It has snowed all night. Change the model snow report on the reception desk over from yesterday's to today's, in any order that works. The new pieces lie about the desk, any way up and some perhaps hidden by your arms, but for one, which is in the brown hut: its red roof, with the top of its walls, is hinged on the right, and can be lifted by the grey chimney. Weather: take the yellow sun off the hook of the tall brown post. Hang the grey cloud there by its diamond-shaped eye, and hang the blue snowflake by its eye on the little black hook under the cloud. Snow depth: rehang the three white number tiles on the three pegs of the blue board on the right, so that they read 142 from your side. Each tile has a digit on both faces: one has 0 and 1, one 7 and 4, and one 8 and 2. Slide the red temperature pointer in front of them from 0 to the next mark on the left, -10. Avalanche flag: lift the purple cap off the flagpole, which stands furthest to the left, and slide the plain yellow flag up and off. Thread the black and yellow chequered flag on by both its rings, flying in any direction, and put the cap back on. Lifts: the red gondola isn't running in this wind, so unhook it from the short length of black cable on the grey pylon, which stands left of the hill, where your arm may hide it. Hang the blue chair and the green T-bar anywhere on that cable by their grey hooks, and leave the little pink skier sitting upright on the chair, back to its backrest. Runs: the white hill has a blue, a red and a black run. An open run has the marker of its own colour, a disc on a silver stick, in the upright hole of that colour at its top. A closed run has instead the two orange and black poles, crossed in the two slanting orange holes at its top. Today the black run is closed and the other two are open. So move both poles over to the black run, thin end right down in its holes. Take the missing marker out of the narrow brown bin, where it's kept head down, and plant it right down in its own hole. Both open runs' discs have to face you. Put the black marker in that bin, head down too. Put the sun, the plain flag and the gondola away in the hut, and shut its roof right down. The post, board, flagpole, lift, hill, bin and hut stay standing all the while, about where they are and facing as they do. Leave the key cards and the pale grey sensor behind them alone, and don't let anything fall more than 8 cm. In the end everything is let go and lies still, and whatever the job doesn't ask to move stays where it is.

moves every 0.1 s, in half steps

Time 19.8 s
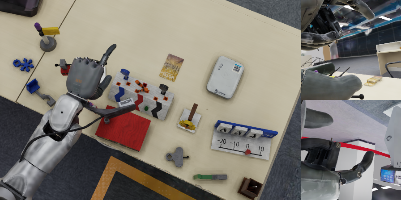C574 R600764247526591532520463591060e561748148 L477756346527567569476574437090e415755255

L519494477489508497460
L537488454480516494460
L533488458484514493464
L531492459484512493483e484498501
L540490450479516492493e483498503
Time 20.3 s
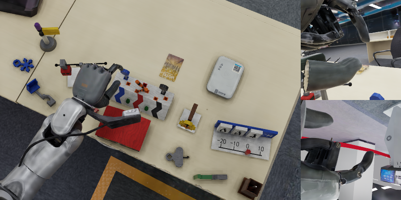C574 R600764247526591532520463591060e561748148 L485754337538575554472565429031e414755253

L531492459485514495500
L530492461485512495500
L540494450477516493500
L531492459484514493500
L530494461484512493500
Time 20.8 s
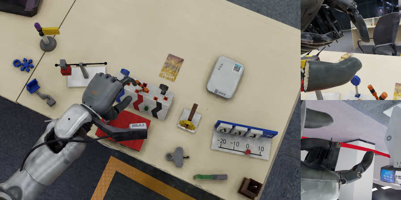C574 R600764247526591532520463591060e561748148 L493753326547580536466555424031e415755251

L540496450479516492500
L534494460484512493500
L529496463485512495500
L531498459482514494500
L531496459484512493500
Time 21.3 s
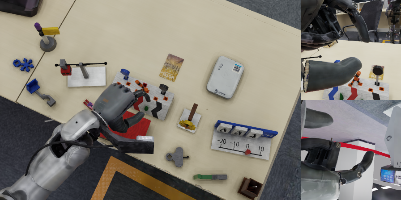C574 R600764247526591532520463591060e561748148 L501752315555582517459544420031e418755249

L519496477491506496500
L515498482491506496500
L516498481491508496500
L516498481493506497500e500500507
L514496484493506497500e498500508
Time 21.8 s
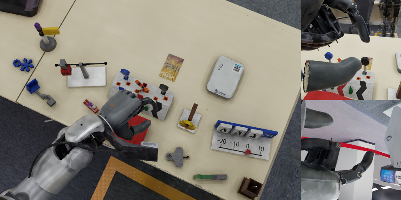C574 R600764247526591532520463591060e561748148 L505752310558581507455539419031e420755248

L512498488494504499500
L510498489496504498500
L510498489496504498500
L510500489494504499500
L510500489494504499500
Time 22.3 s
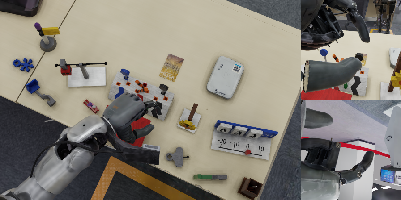C574 R600764247526591532520463591060e561748148 L507752307559581502453536419031e420755249

L507498493e494500509
L503498498e492500510
hold
hold
hold
L491514520510508505494
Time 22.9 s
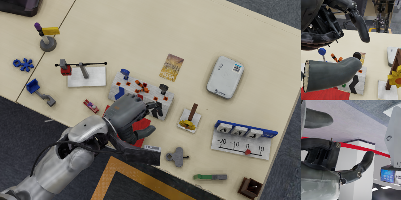C574 R600764247526591532520463591060e561748148 L508752307559581501451536420030e419755251

L484528538521516511494
L476534552526518515500
L476532552527518516500
L476532552527518516500
L477530550526520515500
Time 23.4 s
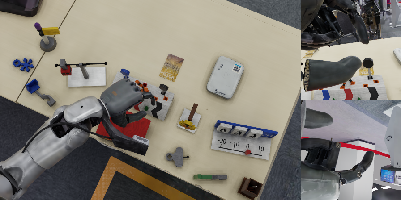C574 R600764247526591532520463591060e561748148 L503761319549586510434544439026e411753266

L478532549526520515500
L479532550526520515500
L479532550526520515500
L478532551526518515500
L486518530515510509500
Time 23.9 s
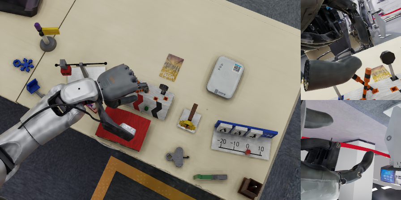C574 R600764247526591532520463591060e561748148 L497769331541589521420546462026e407748279

L490516525512510509500
L489520528515514509500
L487520532515512509500
L493510519509506506500
L494508513508504505500
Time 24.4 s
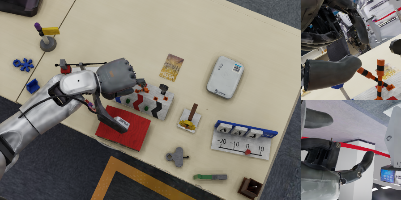C574 R600764247526591532520463591060e561748148 L495772336538589527414544474026e407745285

L492510514508506505500e492482526
L492510514508506505500e490480530
L493508516508506505500
L497508511507506503500
L495506510505504504500
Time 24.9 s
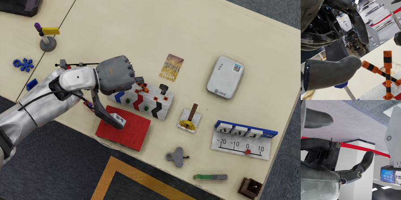C574 R600764247526591532520463591060e561748148 L493775339536588530412543481026e406742290

L495506510505504504500
L495506510507504503500e495484519
L499504506e494486518
hold
hold
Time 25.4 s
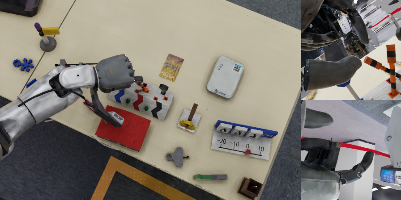C574 R600764247526591532520463591060e561748148 L493776341535588532411542484026e406740292

hold
hold
L504508502
L506518506
L510522505
L512522504
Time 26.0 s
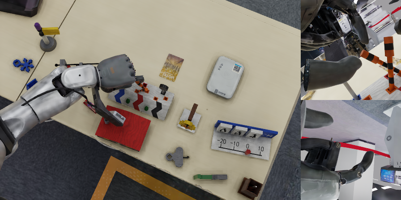C574 R600764247526591532520463591060e561748148 L494779342535588533411542483026e409740293

L512520504e516494514
L510520505e517492516
L506512506499500503489
L508504502498500501489
L509500499500502500492
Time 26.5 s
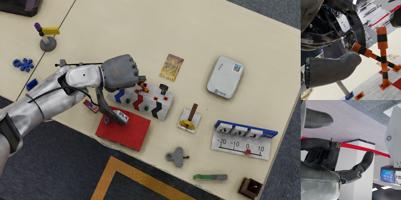C574 R600764247526591532520463591060e561748148 L495782343535588532410541483014e412739295

L506502499
L503500498500500500489
L502500499500500500491e497494507
L502500499500500500495e497494507
L501500497500502500495
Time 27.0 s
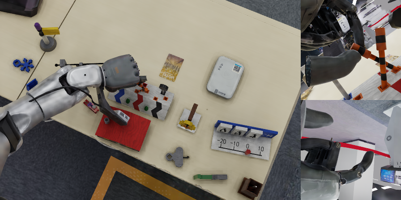C574 R600764247526591532520463591060e561748148 L496782343535588532411541483008e412738296

L501500497500500500495
L496490500
L490480504
L489476505
L489476505
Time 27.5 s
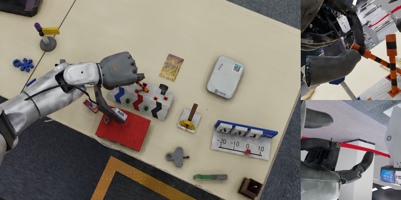C574 R600764247526591532520463591060e561748148 L494779344535588532410541483008e409737297

L489476505
L487476506e478482514
L492486502e486486511
L497494499
L502498496
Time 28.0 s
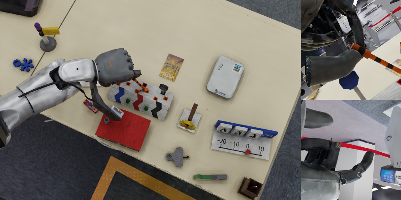C574 R600764247526591532520463591060e561748148 L492775345535588532411541483008e406734299

hold
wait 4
L488476531
L475452562
L477428577500500504495
L486422569498502508496
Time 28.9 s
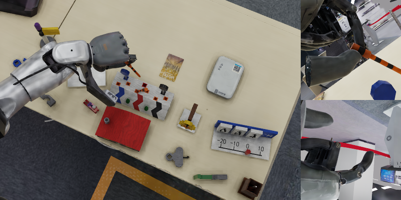C574 R600764247526591532520463591060e561748148 L489766355532590530409538484008e406729304

L522424524498504515496
L549434484495504526496
L564456456499508529496e525460534
L560472453502508527496e535464530
L538488467500506519496
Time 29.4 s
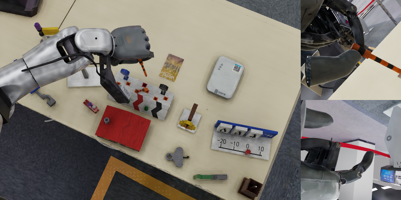C574 R600764247526591532520463591060e561748148 L499755350512596527402516487008e412720312

L537496468503506520496
L541508460506504529496
L549510451511508529496
L544512457514506527496
L537512461517506527496
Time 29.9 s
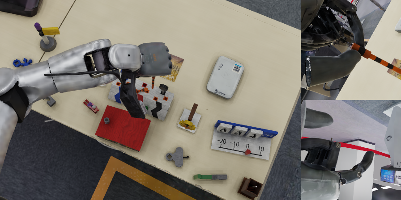C574 R600764247526591532520463591060e561748148 L508759340489593535401492490008e423718313

L535510465519506526496
L530518469520504525496
L529526470522504524496
L525534475522504520496
L519536481519502516496
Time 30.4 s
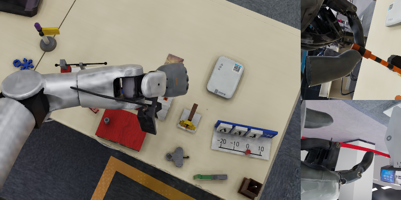C574 R600764247526591532520463591060e561748148 L515765334471580552404473489008e436719312

L512532485516500514496
L510528489512502509496
L507524493509502506496e517522482
L506522494509500506496e515522482
L505518490505500504496
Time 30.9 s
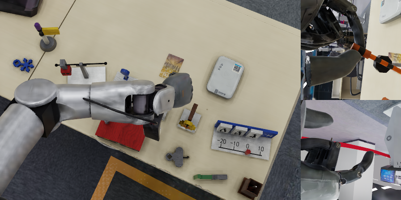C574 R600764247526591532520463591060e561748148 L517771332466572560407467487008e441722308

L506514494505500504496
L505514497505500504496
L504514495505500504496
L504514495505500504496
L502510496
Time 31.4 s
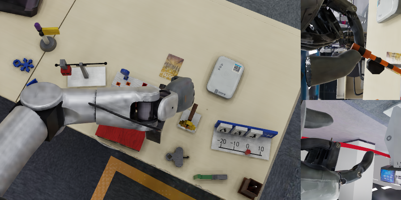C574 R600764247526591532520463591060e561748148 L518774331464568563408465485008e443723307

L501504497
hold
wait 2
L499506503
L496510505
L493514504
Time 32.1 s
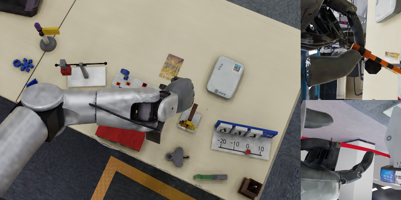C574 R600764247526591532520463591060e561748148 L517776331464568563408465485008e443724306

L492516502
L490516504
L493516504
L493516504
L492514502
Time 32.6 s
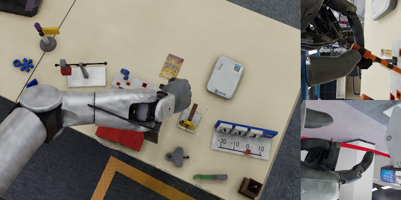C574 R600764247526591532520463591060e561748148 L516779332464568563408464485008e442725306

L494512501
L495512503
L495512503
L495510503
L497506502
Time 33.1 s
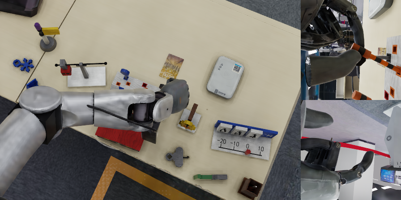C574 R600764247526591532520463591060e561748148 L515781332464568563408464485008e442726305

hold
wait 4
L500500500501500502514
L500500500501500502507
hold
hold
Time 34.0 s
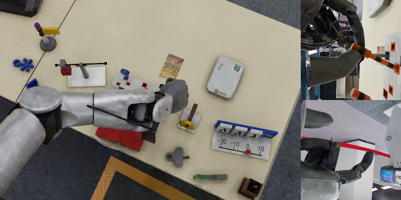C574 R600764247526591532520463591060e561748148 L514782332463568564408464485010e442726305

hold
L501498497500500500508
L501496497500500500508
L507482496501500497505
L511468495
L515460498
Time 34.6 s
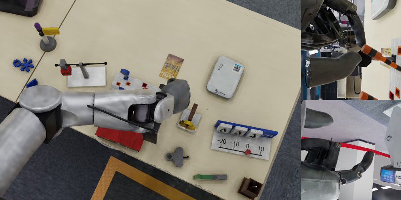C574 R600764247526591532520463591060e561748148 L515778331463567564408464484013e442725306

L517460497
L512474497
L508490498
hold
hold
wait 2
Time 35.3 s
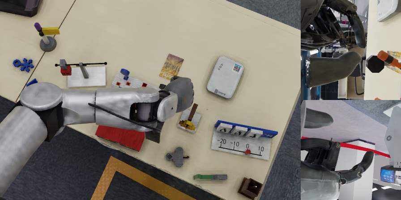C574 R600764247526591532520463591060e561748148 L517774331463567564408465485013e443724307

R492506510498494513462
R484512519497486525462
R484512524497484530482
R484514524497484530500
R484514524497484530500
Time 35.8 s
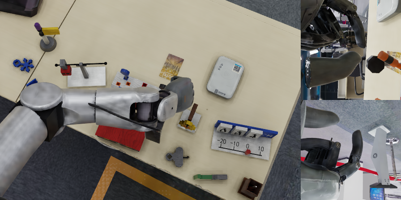C574 R596768251499595531517470594024e565749151 L517774331463568564408465485013e443724307

R484512524496484528500
R484512524496484528500
R484512524497484530500
R485512526497484530500
R485512526497484530500
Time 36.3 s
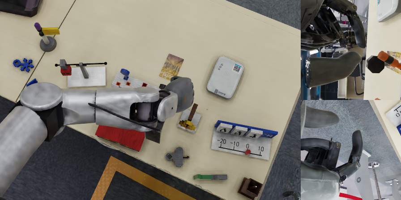C574 R591772257468591525511477597024e569751158 L517774331463568564408465485013e443724307

R485512526497486530500
R485514526496486528500
R485512526497484530500
R485512526497484530500
R487512525498486527500
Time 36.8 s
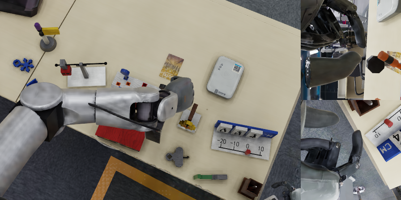C574 R586776262441579516502482598024e574753166 L517774331463568564408465485013e443724307

R489508521498490523500
R490506518500492519500
R493502511499494510500
R496502509498496508500
R496504509499494510500
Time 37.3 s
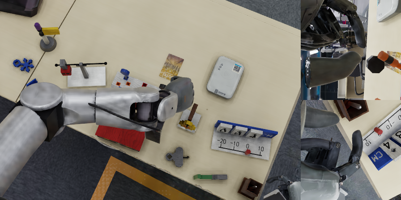C574 R584777265430571510498484599024e575753171 L517774331463568564408465485013e443724307

R494504509499494510500
R494504509499496510500
R494504509499496510500
R494504509499494510500
R497502507501496506500
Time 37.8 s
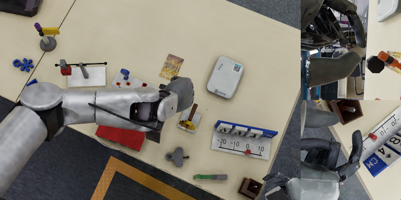C574 R583778267424565506495484599024e576753174 L517774331463568564408465485013e443724307

R500500504
hold
hold
hold
R490506499
R482512497
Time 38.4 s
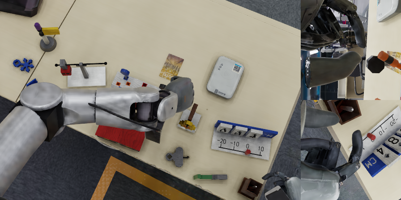C574 R582779268424565507495484599024e576753175 L517774331463568564408465485014e443724307

R479516496
R482516497
R487512498
R487510498
R490508499
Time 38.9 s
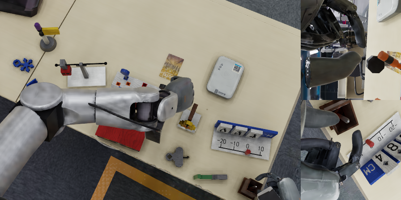C574 R578782267424565507495484599024e574754175 L517774331463568564408465485014e443724307

R490510499
R490508499
R490508499
R497506502498500501493
R500504504498500501493
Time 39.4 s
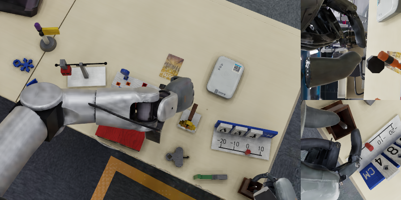C574 R577783267424564507495484599020e573755175 L517774331463568564408465485014e443724307

R500500504
hold
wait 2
R499502503500500500494
R500502504500500500494
R501500506500500500495
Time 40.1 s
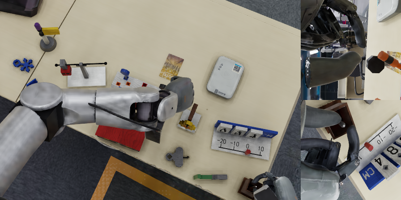C574 R577784268424564506495484599012e573755176 L517774331463568564408465485014e443724307

R501500506
R501500502500500500491
R500500500500500500493
hold
hold
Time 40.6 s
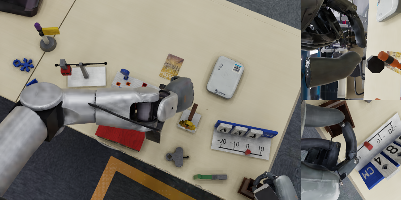C574 R577784269424564506495484599000e573755176 L517774331463568564408465485014e443724307

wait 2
R500486500
R500472500
R500468500
R502468499
R502468499
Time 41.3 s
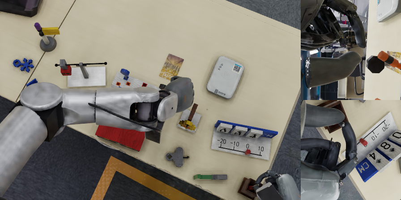C574 R577777269423564506495484599000e573755175 L517774331463568564408465485014e443724307

R502468499
R501468497
R501466497
R500466500
R500468500
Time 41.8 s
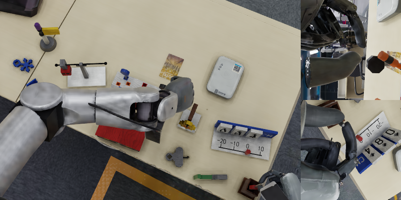C574 R577769269423564506495485599000e573754175 L517774331463568564408465485014e443724307

R500466500
R500466500
R500478500
R501492502
hold
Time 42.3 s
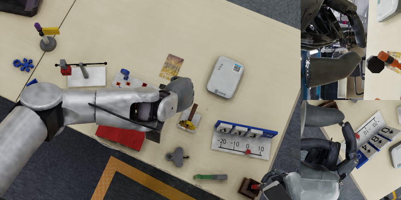C574 R577763269424564506495484599000e572755176 L517774331463568564408465485014e443724306

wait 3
R483484515502504515500 L498498497489494493508
R467466530506506529500 L499494494479488485508
R458456538508506535500 L496494493475484482505
R457454541508506535500 L496496493474484481500
R457456541509506534500 L496496493474484481500
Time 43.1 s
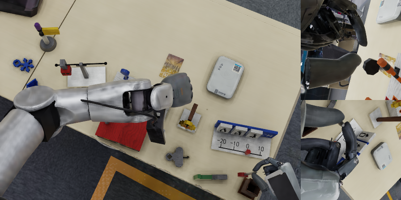C574 R569755277410542513505480598000e563757183 L517772329468583545405474480019e440727305

R457456541509506534500 L495498491475484482500
R459462540508506535500 L496496490475484482500
R459466540506506536500 L496496493474484481500
R458474538506506536500 L496496493474484481500
R458480538508506535500 L494498494475484482500
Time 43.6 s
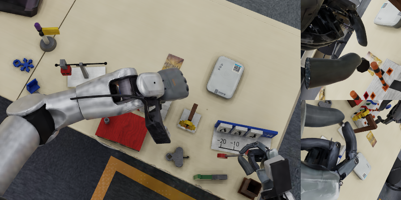C574 R559747286403512520517478596000e551758191 L517771327479596520405485472019e435732302

R458488538508506535500e468496517 L496498493474484481500
R458492538507506538500e478496514 L496498493474484481500
R480502522503504520500e498500504 L495500496486490490500e490514487
R476504522503504520500 L495500496486490490500
R488504515502504515500e504500502 L497498495489494493500e494510490
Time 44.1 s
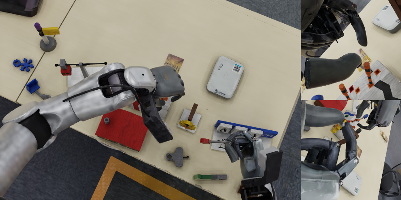C574 R551746294404487524526479594000e546757194 L517770325490600502407492464019e433736299

R471504522504502521500e498498508 L497500495485490491500
R491506515503504512500e508500505 L500498496489494493500e496510490
R478508521503504520500 L497500495484490489500
R488504515502504515500e504498507 L500498496489492490500e494510490
R473506524504502521500 L497500495486490490500
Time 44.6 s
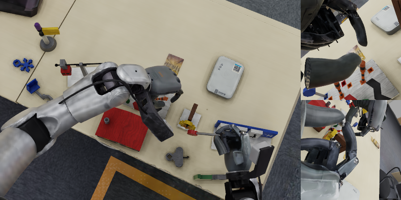C574 R545748298408471526532481593000e545757196 L517769324500599489409495458019e431739296

R489506516503504512500e506498510 L497500495489494493500e496508490
R491502508e515500502 L496504498e497504495
R488504515501502513500 L500500496489494493500
R490504514503502512500e505498511 L500500496490494492500e497510488
R474504523504504521500 L497500495486490490500
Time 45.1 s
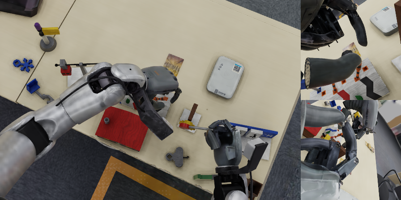C574 R541749302413460527536483592000e546756199 L516768323507598480411497454019e430741293

R489506516502504515500 L499496491479486485500
R491500508 L496496490474484481500
Re528502499 L498498489474484481500
Re534504498 L496498490473484484500
R509504499 L498496489472486482500
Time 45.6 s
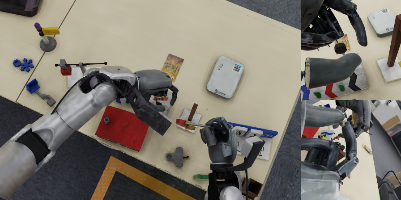C574 R540749304415455528538485591000e548756201 L516766321527588461418499442019e430746286

R504500500 L496496490474484481500
L496498490475484482500
L496498490475484482500
Re523500500 L499496491474484481500
Re528500499 L498498489474484481500
